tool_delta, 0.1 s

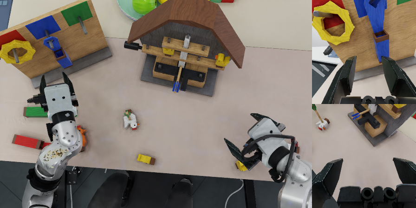R 196 677 106, -50 60 63, 74 -8 66, 82. L -245 679 231, -32 17 93, 93 26 27, 41. Camera 820, 0 97 24, 100 0 0

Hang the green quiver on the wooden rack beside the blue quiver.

R500500500500500500501 L483483493490494520501
